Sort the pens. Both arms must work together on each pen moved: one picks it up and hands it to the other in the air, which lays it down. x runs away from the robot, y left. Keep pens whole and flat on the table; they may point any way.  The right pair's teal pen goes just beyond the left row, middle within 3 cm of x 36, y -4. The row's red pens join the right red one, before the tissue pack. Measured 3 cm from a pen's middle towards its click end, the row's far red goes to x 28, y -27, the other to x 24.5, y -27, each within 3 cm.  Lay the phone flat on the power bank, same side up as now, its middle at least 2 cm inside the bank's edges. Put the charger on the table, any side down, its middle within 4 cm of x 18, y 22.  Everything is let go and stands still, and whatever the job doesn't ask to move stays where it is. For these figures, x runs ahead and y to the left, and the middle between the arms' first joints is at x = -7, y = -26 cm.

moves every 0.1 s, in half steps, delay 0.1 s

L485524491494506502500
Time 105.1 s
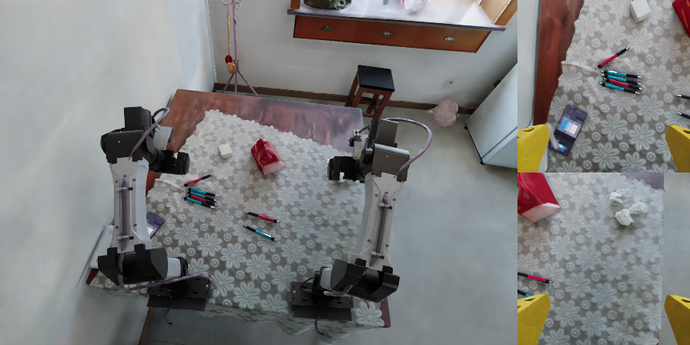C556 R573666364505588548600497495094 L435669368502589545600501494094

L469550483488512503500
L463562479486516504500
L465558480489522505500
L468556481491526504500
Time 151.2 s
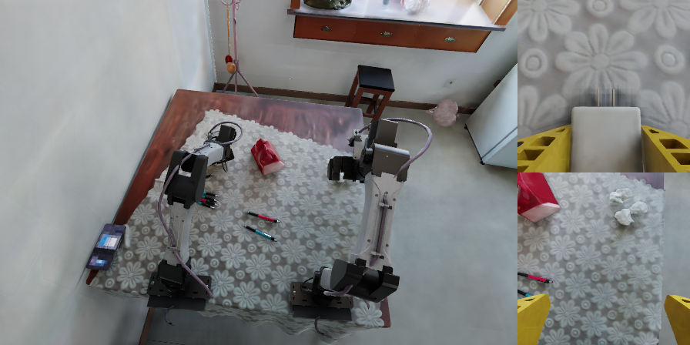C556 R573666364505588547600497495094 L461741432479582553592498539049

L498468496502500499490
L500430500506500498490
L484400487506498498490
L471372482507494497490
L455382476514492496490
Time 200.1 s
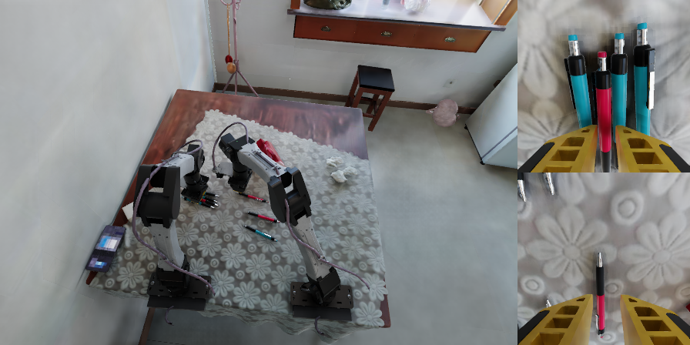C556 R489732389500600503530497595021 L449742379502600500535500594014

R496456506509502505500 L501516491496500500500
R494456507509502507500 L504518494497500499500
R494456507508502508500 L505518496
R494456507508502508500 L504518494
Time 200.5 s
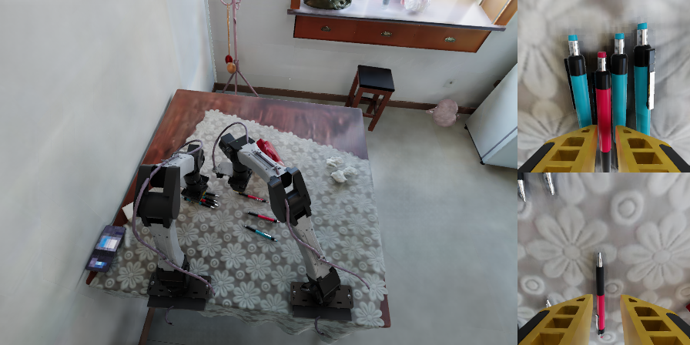C556 R489732389500600503530497595021 L449742379502600500535499594014

R494456507509502507500 L501518491
R496456506509502505500 L501518491
R496456506509502505500 L501518491
R494456507509502507500 L501518491
R494456507508502508500 L501518493
R496456506508502508500 L501518493
R494456507509502507500 L501518491
R496456506509502505500 L501518491
R496456506509502505500 L501518493
R494456507509502507500 L501518493
R494456507508502508500 L501518493
R494456507508502508500 L501518493
R494456507508502508500 L501518491
R496456506509502505500 L501518493
R496456506509502505500 L501518493
R495456509509502507500 L501518491
R494456507509502507500 L501518491
R494456507508502508500 L501518491
R496456506508502508500 L501518493
R494456507509502507500 L501518493
R496456506509502505500 L501518493
R496456506509502505500 L501518493
R494456507509502507500 L501518491
R494456507508502508500 L501518491
R496456506508502508500 L497516484494500500500
R494456507509502507500 L494512476489500500500
R496456506509502505500 L492510471487500501500
R496456506509502505500 L495510472489500500500
R494456507509502507500 L494510476491500499500
R494456507508502508500 L494510476489500500500
R494456507508502508500 L497512482491500499500
R494456507509502507500 L499514487496500500500
R496456506509502505500 L501516491
R496456506509502505500 L503518492496500500500
R494456507509502507500 L503518492
R494456507508502508500 L503518492
R494456507508502508500 L501518493
R494456507508502508500 L501518491
R496456506509502505500 L501518493
R496456506509502505500 L501518491
R494456507509502507500 L501518493
R494456507509502507500 L501518493
R496456506508502508500 L501518491
R496456506508502508500 L501518491
R494456507509502507500 L501518491
R496456506509502505500 L501518491
R496456506509502505500 L501518491
R496456506509502507500 L501518491
R494456507508502508500 L501518491
R496456506508502508500 L501518491
R494456507508502508500 L501518491
R496456506509502505500 L501518493
R496456506509502505500 L501518491
R496456506509502505500 L501518491
R494456507509502507500 L501518491
R494456507508502508500 L501518491
R496456506508502508500 L501518491
R494456507508502508500 L501518491
R496456506509502505500 L501518491
R496456506509502505500 L501518493
R494456507509502507500 L497516482494500500500
R494456507509502507500 L494512474489500500500
R496456506507502506500 L491510469487500501500
R496456506508502508500 L494510470487500501500
R494456507509502507500 L494510474489500500500
R494456507509502507500 L494510474489500500500
R496458506509502505500 L496512480491500499500
R496456506507502506500 L498514486494500500500
R494456507508502508500 L501516491496500500500
R493456509509502507500 L503518492497500499500
R494458507509502507500 L503520492
R496458506509502505500 L503518492
R496458506507502506500 L502518490
R494458507508502508500 L502518490
R494458507509502507500 L501518491
R494458507509502507500 L501518491
R496458506509502505500 L501518491
R496458506507502506500 L501518491
R494458507508502508500 L501518491
R494458507509502507500 L502518490
R496458506509502505500 L502518490
R496458506509502505500 L501518491
R494458507508502508500 L501518491
R494458507508502508500 L501518491
R494458507508502508500 L502518490
R496458506509502505500 L501518491
R496458506509502505500 L501518491
R496458506509502505500 L501518491
R494458507508502508500 L501518491
R494458507508502508500 L502518490
R494458507508502508500 L502518490
R496458506509502505500 L501518491
R496458506509502505500 L501518491
R496458506509502505500 L501518491
R494458507508502508500 L501518491
R494458507508502508500 L502518490
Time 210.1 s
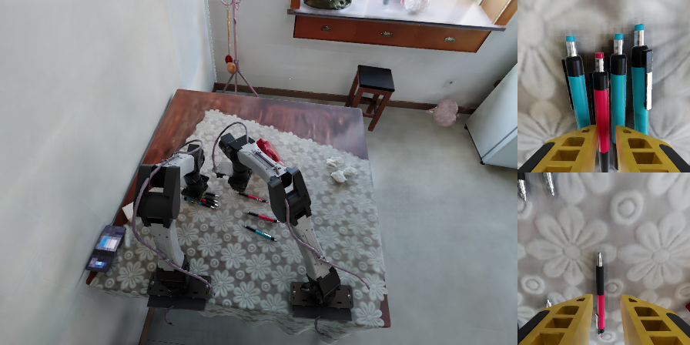C556 R489732389500600504530497595021 L449742379502600500535499594013

R496460506507502506500 L502518490
R496464506507502506500 L501518491
R494466507507502506500 L501518491
R496466506507502506500 L501518491
R496466506507502506500 L496516480491500499500
R496468506506502504500 L492512471487500501500
R496468506506502504500 L492510465485500500500
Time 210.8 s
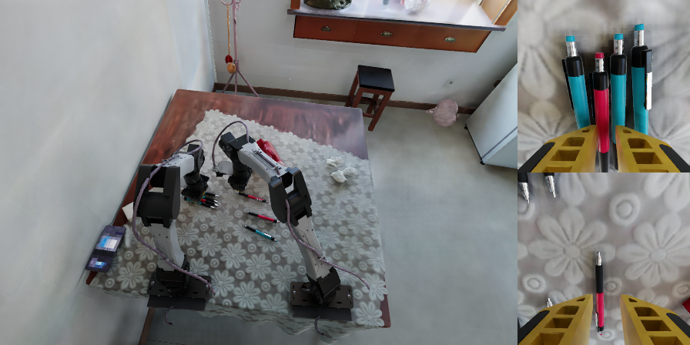C556 R489731390499600504530496595021 L449742379502600500535499594013

R496468506506502504500 L493510468487500501500
R496470506507502506500 L492510471489500500500
R496470506507502506500 L493510473489500500500
R497472503504502505500 L497512477491500499500
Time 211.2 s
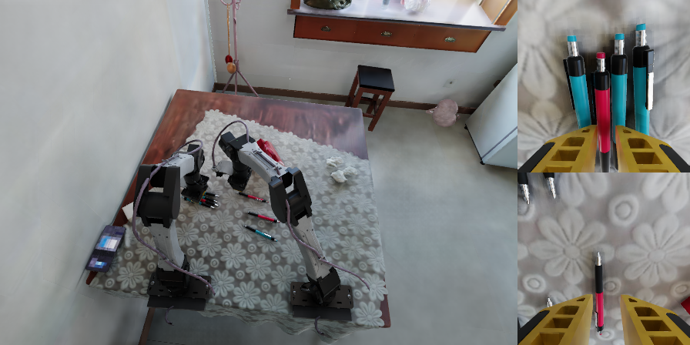C556 R489730390499600505530496595021 L449742379502600500535499594013

R497472503504502505500 L497514484494500500500
R497472503506502504500 L499516487
R497472503506502504500 L502518490496500500500
R497472503506502504500 L504518494497500499500
R497472503504502505500 L503520492
R497472503504502505500 L502518490
R497472503504502505500 L502520488
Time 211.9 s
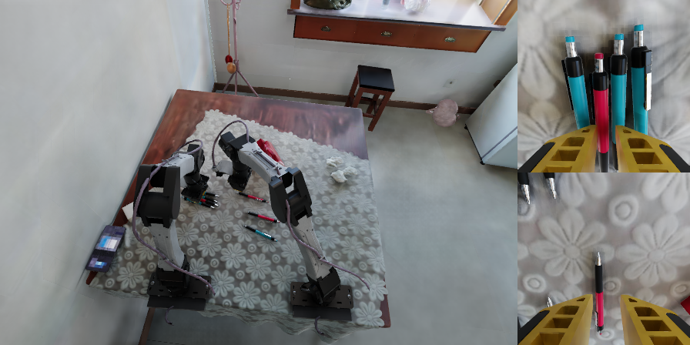C556 R489730390499600505530496595021 L449742379502600500535499594013

R497472503506502504500 L502520488
R498472505506502504500 L502518488
R497474503506502504500 L502520488
R499478503 L502520488
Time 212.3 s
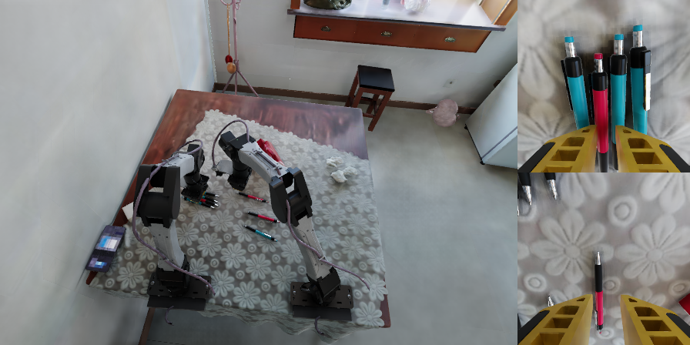C556 R489729390498600505530495595021 L449742380502600501535499594013

R499480503 L502520488
R498482501 L502518488
R499484503 L502518488
R498484501 L502518488
R499484503 L502520488
R499484503 L502520488
R498484501 L502518488
R498484501 L502518488
R498484501 L502520488
R499484503 L502518488
R498484501 L502520488
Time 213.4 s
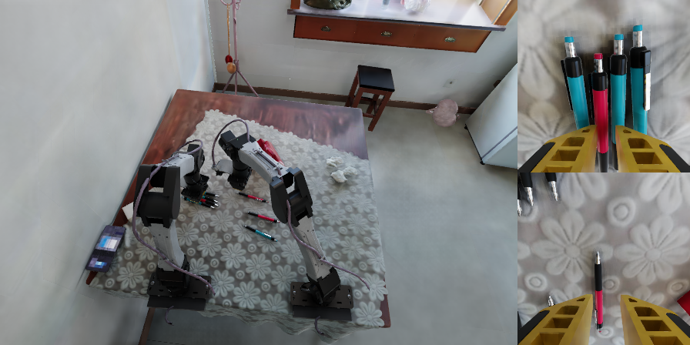C556 R489729390498600506530495595021 L449742380502600501535499594013

R498486501 L502520488
R498490501 L502520488
R498492501 L502520488
R498492501 L502518488
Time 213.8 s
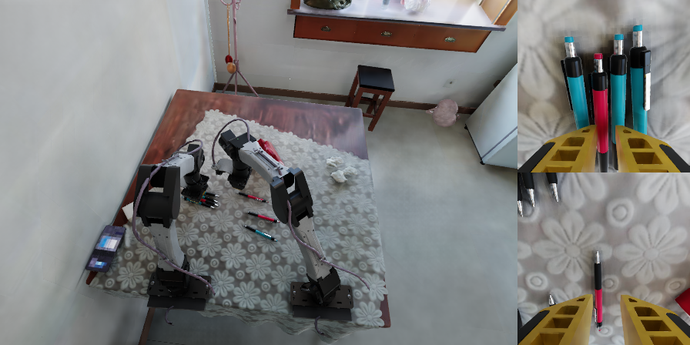C556 R488728390498600507530494595021 L449742380502600501535499594013

R498492501 L502520488
R498492501 L502520488
R500494500 L502520488
L502520488
L502520488
L502518488
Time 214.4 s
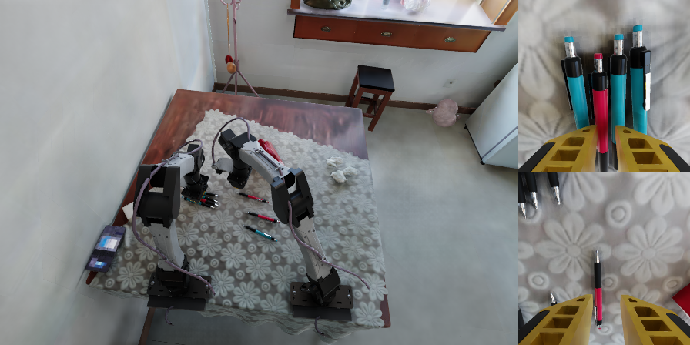C556 R488726390497600508530494595021 L449742380502600501535499594013

R500504500 L502520488
R502504499 L502520488
R502504499 L499502492500500500500
R502504499 L496486495504500500500
R502504499 L498488494
R502504499 L498488496
R502504499 L500490494
R502504499 L500488494
R502504499 L500490494
R502504499 L498490494
R502504499 L498488494
R502504499 L500488494
R502504499 L500490494
R502504499 L500490494
R502504499 L500490494
L500490494
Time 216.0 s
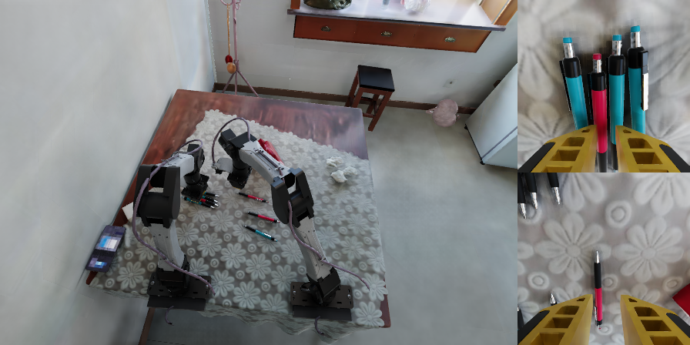C556 R488726390497600508530494595021 L449742380502600501535498594013

L500490494
L498490494
L498490494
L498490496
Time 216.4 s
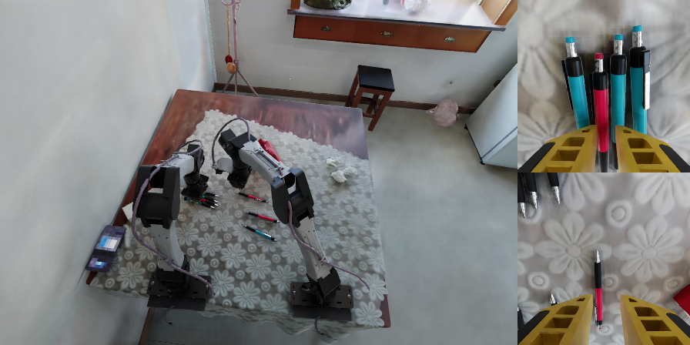C556 R488726390497600508530494595021 L449741380502600502535498594013

L500492496
L500494496
L500494496
L500494496
L500494496
L498494496
L498494496
L500494496
L500494496
L500494496
L500494496
L501494493500500500504
L501494491497500499500
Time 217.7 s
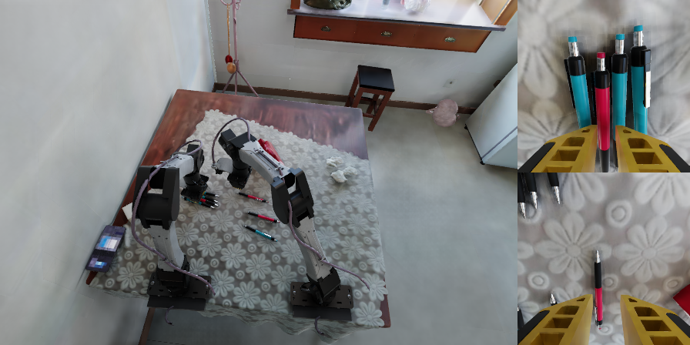C556 R488726390497600508530494595021 L449741379502600502535497594014

L501496491
L501496491
L501496493499500498494
L501496493499500498494
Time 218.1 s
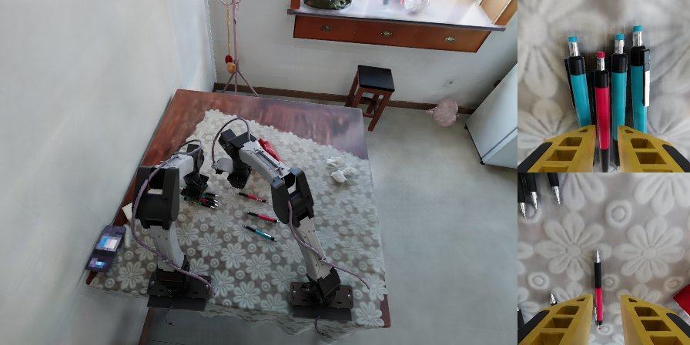C556 R488726390497600508530494595021 L449741379502600502535497594015

L501496493
L501496493
L501496493
L503496492
L504496494
L503498497
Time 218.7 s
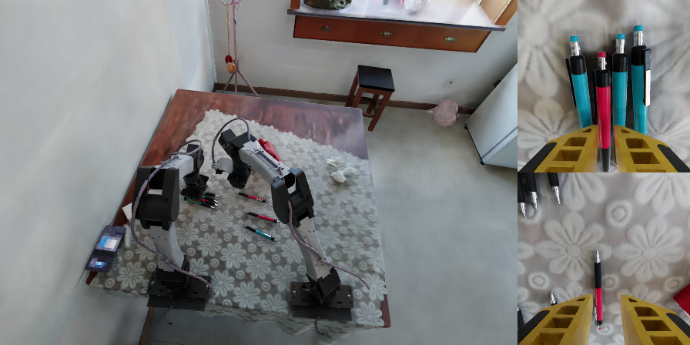C556 R488726390497600508530494595021 L449740379502600503535497594011

L502498495
L502498495
L502498495
L502498495
L502498495
L503500497
L503500497
L503500497
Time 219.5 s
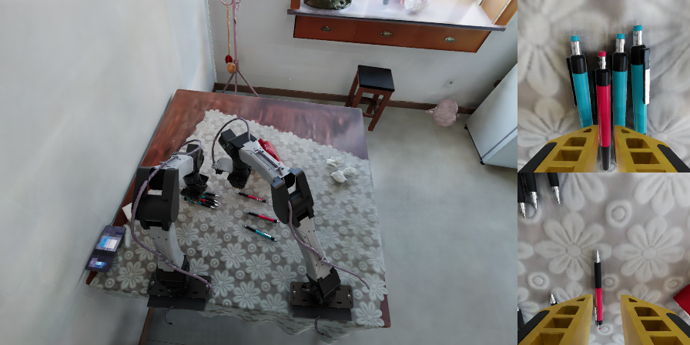C556 R488726390497600508530494595021 L449740379502600503535497594011

L503500497
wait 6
L502504499
L501508497498500501500
L501512497496500502500
L499514498
L499516498496500500500
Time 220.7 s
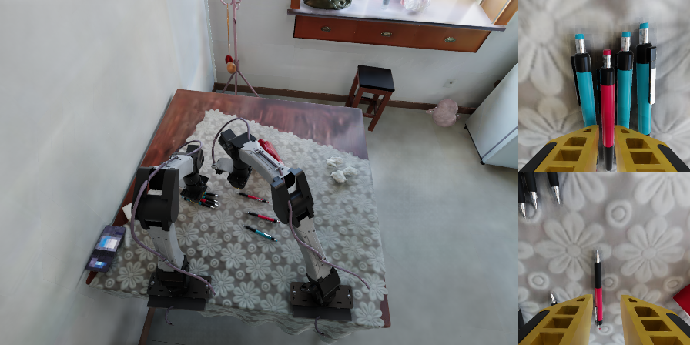C556 R488726390497600508530494595021 L449740378502600502535498594011

L501520497494500500500
L501522497494500500500
L501526497494500500500
L501526497492500501500
L500526496492500501500
L501524497494500500500
L502520499494500500500
L501520497494500500500
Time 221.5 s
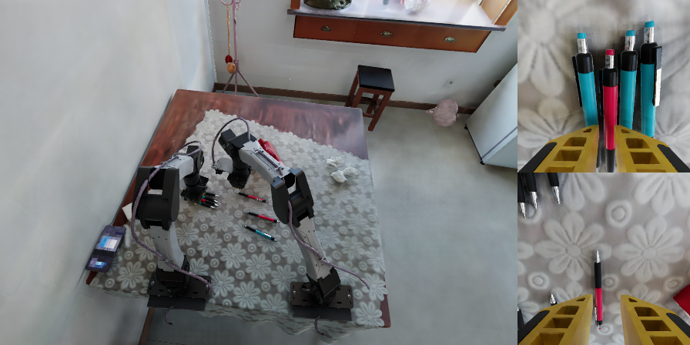C556 R488726390497600508530494595021 L449741378501600501535499594011

L502520499494500500500
L502520499494500500500
L502520499
L501520502
L501520502
L501516502
L501516502
L502516506498500501500
L504516509500500500500
L507516510
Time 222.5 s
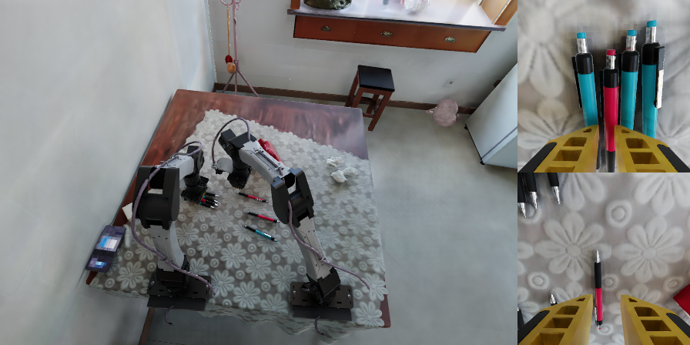C556 R488726390497600508530494595021 L449742378502600500535499594011

L508516514502500499500
L508516514
L507516510
L503512501498500501500
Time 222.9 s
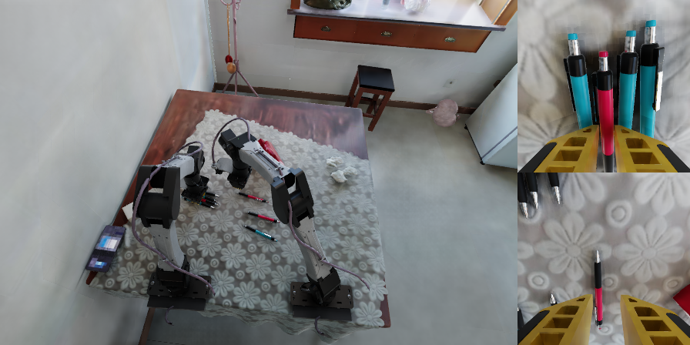C556 R488726390497600508530494595021 L449743379502600501535499594011

L501506497496500502500
L500508494
L500506496
L501508497
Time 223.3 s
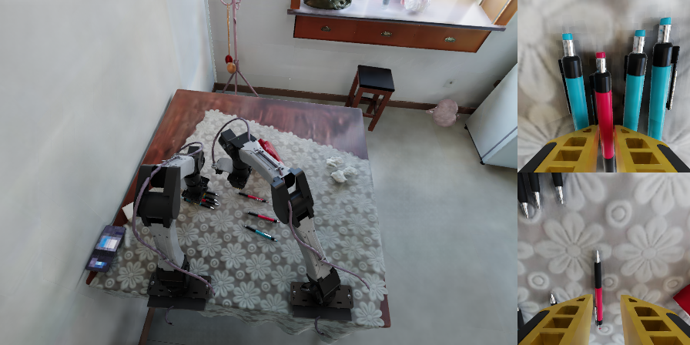C556 R488726390497600508530494595021 L449743378502600500535499594011

L501508497
L501508497
L500506496
L500508496
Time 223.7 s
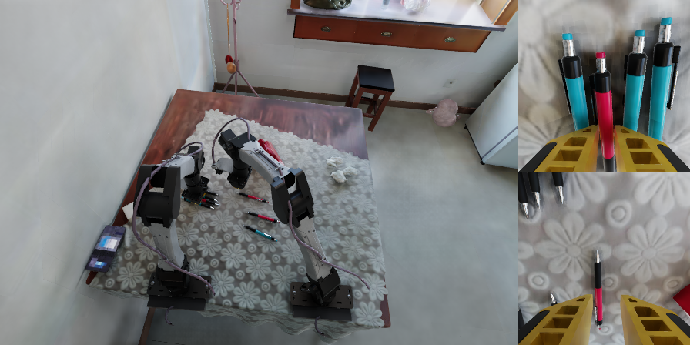C556 R488726390497600508530494595021 L449743378502600500535499594011

L501506497
L500506496
L501506497
L501506497
L501506497
L501506497
L501506497
L501506497
L501506497
L501506497
L501506497
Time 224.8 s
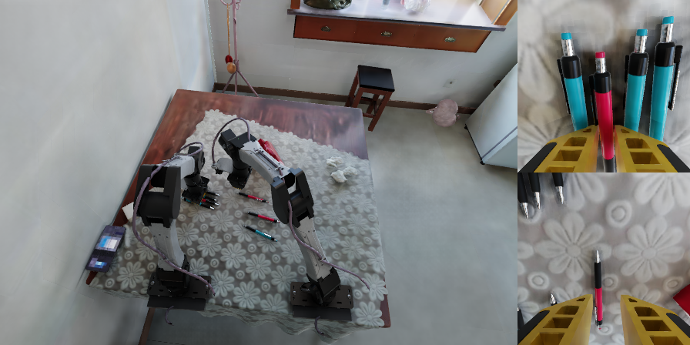C556 R488726390497600508530494595021 L450743378502600500534500594011

L499504498
L498504496
L499504498
L498504496
L498502496
L498502496
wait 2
L499502498497500499490
L499502498497500499490
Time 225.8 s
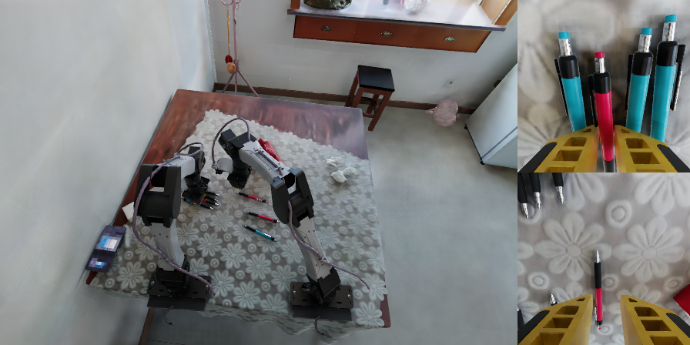C556 R488726390497600508530494595021 L450744378502600500534500594010

L500502500500500500492
L500502500500502500492
L500502500498502501492
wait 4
R499496492492508508500 L500488504504502500492
R499490483487516516500 L500474511510502498492
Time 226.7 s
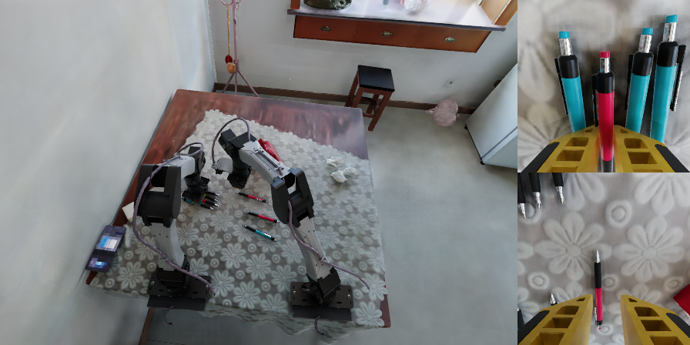C556 R488726390497600508530494595021 L450744378502600500534500594009

R495484474483522522500 L500460515514502498492
R498474470481528527500 L500448520519502499492
R494454476486530534500 L500426522526508495492
R491442478487532536500 L501410523533516490492
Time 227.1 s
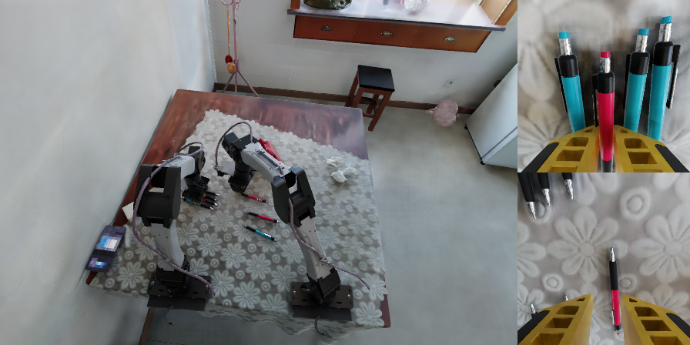C556 R489729386492600498540505592021 L450742379502600502534498594009

R489442474487530536500 L506408519534526483492
R488450472485530537500 L512418512535536479492
R490454472482530536500 L525432507531542476492
R490454472482530536500 L536440509532544473492
